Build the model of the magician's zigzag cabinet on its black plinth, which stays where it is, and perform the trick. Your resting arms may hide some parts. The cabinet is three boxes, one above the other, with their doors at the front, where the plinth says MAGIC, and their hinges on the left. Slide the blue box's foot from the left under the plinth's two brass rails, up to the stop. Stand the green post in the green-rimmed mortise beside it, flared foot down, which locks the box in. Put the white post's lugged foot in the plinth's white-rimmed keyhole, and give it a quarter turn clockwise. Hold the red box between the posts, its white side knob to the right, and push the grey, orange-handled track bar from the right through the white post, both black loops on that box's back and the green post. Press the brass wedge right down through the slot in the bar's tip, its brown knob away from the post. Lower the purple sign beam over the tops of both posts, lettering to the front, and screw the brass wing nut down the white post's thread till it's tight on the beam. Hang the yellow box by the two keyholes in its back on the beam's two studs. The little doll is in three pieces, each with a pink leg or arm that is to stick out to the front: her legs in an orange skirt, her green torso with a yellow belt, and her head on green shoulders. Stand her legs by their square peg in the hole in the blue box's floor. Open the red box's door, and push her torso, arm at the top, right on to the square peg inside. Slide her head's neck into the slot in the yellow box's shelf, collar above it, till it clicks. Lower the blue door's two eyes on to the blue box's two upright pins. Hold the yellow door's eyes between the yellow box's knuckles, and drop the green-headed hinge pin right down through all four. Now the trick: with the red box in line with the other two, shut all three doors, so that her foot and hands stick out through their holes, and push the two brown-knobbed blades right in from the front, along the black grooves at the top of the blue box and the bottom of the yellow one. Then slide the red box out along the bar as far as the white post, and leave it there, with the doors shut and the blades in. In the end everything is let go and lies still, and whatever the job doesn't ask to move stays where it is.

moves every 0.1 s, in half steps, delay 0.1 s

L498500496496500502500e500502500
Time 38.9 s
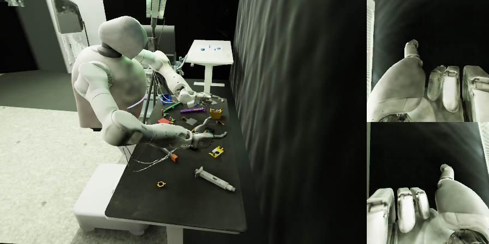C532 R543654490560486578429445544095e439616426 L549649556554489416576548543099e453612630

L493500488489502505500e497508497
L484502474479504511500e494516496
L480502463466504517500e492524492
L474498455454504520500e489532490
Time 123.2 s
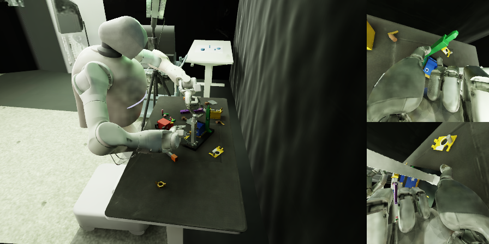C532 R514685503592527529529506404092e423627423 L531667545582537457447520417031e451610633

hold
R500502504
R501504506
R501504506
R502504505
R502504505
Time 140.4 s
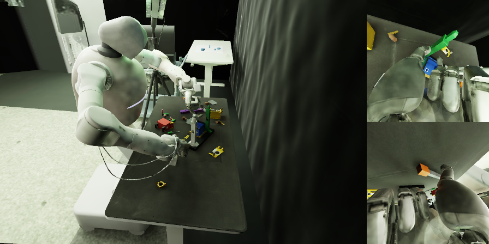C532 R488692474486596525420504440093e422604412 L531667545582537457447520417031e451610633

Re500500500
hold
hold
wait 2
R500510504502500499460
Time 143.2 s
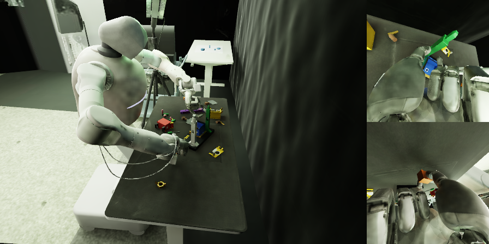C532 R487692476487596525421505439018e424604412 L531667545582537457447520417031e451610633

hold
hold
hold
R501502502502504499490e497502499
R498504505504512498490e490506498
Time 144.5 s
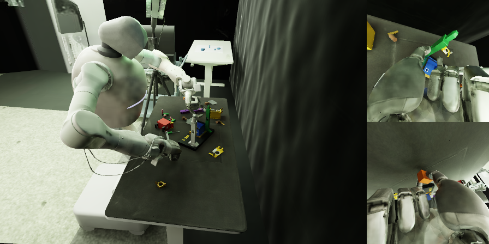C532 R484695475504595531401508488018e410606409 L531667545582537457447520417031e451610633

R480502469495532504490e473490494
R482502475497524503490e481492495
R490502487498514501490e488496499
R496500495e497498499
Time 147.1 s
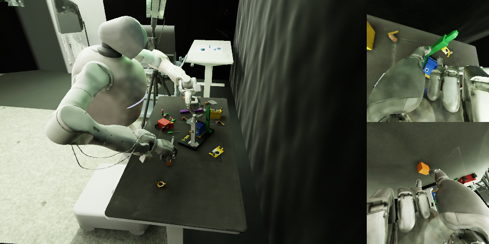C532 R480690467508596526401505511034e401600407 L531667545582537457447520417031e450610634

hold
L485510505499500503500e492502506
L442536517500502511500e471506524
L390562533501504522500e444508542
L347572545502504530500e424502555
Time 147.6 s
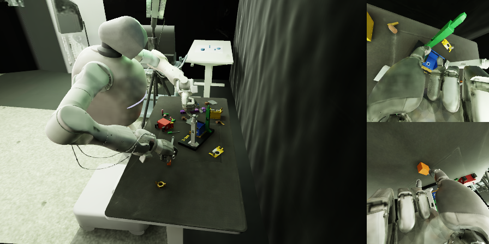C532 R480690467508596526401505511034e401600407 L522672547579541455445517418031e446610637

L321566545504504533500e414490557
L315552541505506533500e414478553
L326532537505506531500e423470544
L361514526502504525500e443466534
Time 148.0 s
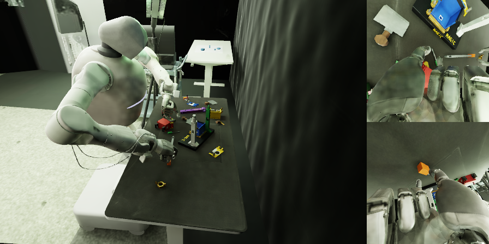C532 R479690467508596526401505511034e401600407 L483684555565560453439505421031e430608648

L415506515502504514500e467476519
L468502507e488490507
L495500502
hold
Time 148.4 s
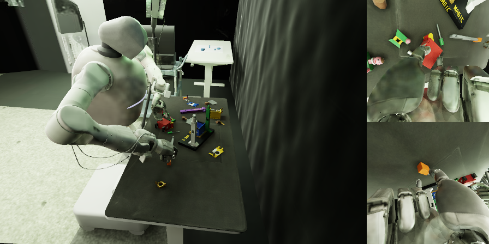C532 R479690467508596526401505511035e402600407 L468686558558566453437500423031e423604652

hold
hold
L500500500500500500540
L500500500500500500540
L500500500500500500527
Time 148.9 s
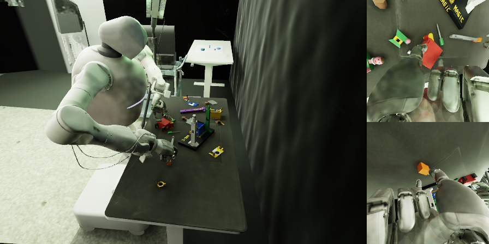C532 R479690467508596526401505511035e402600407 L468686558558566453437500423059e423604652

L500500500500500500512
L500500500500500500505
hold
hold
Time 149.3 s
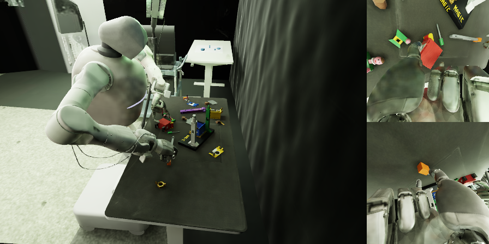C532 R479690467508596526401505511035e402600407 L468686558558566453437500423078e423605652

hold
L505510496
L509520492
L507518490
L507516490500498500500
L509518492
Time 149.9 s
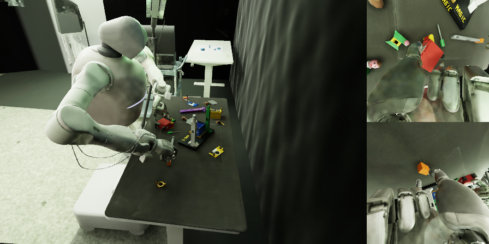C532 R479690467508596526401505511035e402600407 L469689557558566453437500422078e424607650

L508518494
L505512496
L501504497
hold
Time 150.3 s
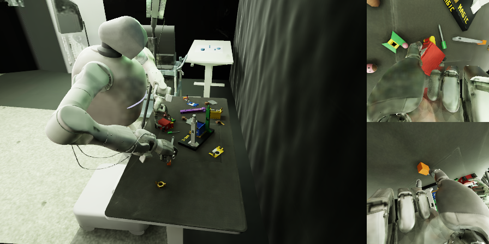C532 R479690467508596526401505511035e402600407 L471692556559566453438500422078e425610649

L496504500500500500488
L494508501500500500488
L496506502500500500460
L500502500500500500460
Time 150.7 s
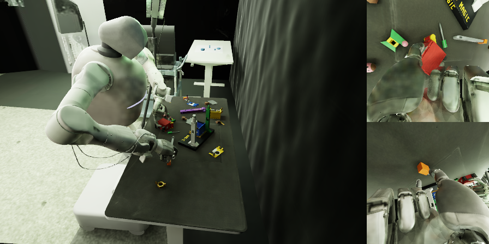C532 R479690467508596526401505511035e402600407 L470693556559566453437500422063e425610649

L500500500500500500460
L500500500500500500460
L500500500500500500460
L501470502
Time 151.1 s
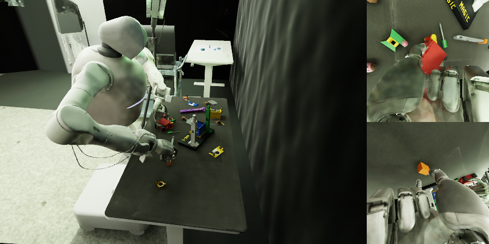C532 R479690467508596526401505511035e402600407 L470693556559566453437500422059e425610649

L501440502
L503462501
L503492501
L500500500
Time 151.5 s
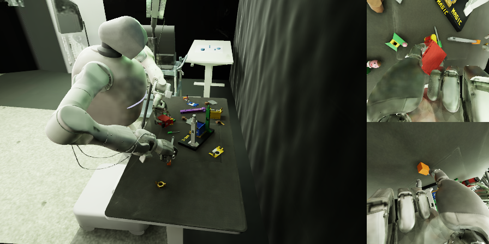C532 R479690467508596526401505511035e402600407 L470685556559566453437500422059e424606651

hold
L503498497499498498490e499504498
L512492484496494495490e500512496
L528484468492490491490e500526489
L543476457488482488490e497538484
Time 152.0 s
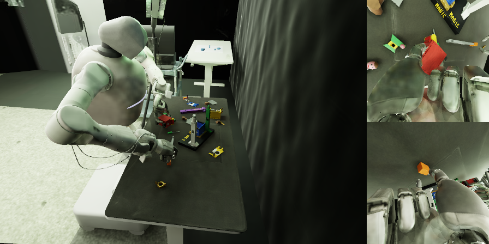C532 R479690467508596526401505511035e402600407 L473684553562563454440500420059e424609650

L554468453485474487490e493548479
L561460456484468488490e486558473
L572452464481458486490e477564468
L578450483478450490490e467568464
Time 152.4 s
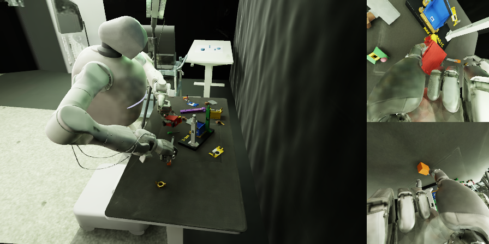C532 R479690467508596526401505511035e402600407 L486676544578551463459496409059e421619645

L582452512478440494490e454568459
L579460546480432498490e443566455
L570474581479426503490e431562452
L553494616482420508490e423552449
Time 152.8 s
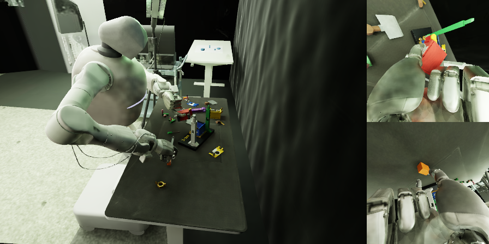C532 R479690467508596526401505511035e402600407 L503666551590544497506482402059e411633636

L531514650484416514490e415544445
L500534670486414519490e412534444
L467548680491414524490e412522444
L437556680493420525490e416512447
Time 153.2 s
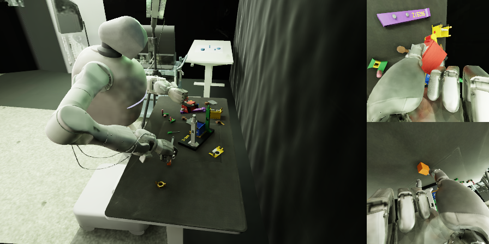C532 R479690467508596526401505511035e402600407 L507671585570555546566477428059e393642625

L412558674495424524490e417502449
L394554653498430525490e427496453
L390544629499440522490e439492459
L402532600502452519490e451490467
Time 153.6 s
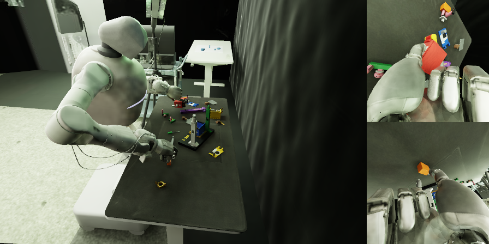C532 R479690467508596526401505511035e402600407 L487682620525566571596490475059e377642615

L422522571502466514490e465492476
L454512540501480508490e479494487
L481504512499492503490e491498495
L496500502
